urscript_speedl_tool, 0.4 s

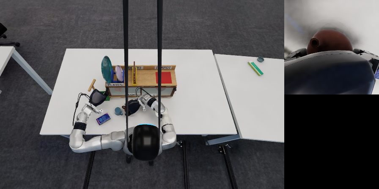R -71 1019 408, -27 94 21, -56 2 -83, 88, tips -24 30 118, -27 132 119, -53 46 56. L -248 853 422, -10 85 52, 77 -26 58, 40, tips 10 59 125, 15 114 123, 51 52 62. Camera 1049, 2 89 46, 100 -2 0

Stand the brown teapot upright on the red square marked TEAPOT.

speedl(in_tool([-0.022, -0.019, -0.091, 0.06, 0.02, 0.19]), a=5) # right
rq_move(134) # right
set_thumb([0.000, 0.000, 0.000]) # right
set_index([0.000, 0.000, 0.000]) # right
set_middle([0.000, 0.000, 0.000]) # right
speedl(in_tool([0.000, 0.000, 0.000, 0.00, 0.00, 0.00]), a=5) # left
rq_move(130) # left
set_thumb([0.000, 0.000, 0.000]) # left
set_index([0.000, 0.000, 0.000]) # left
set_middle([0.000, 0.000, 0.000]) # left
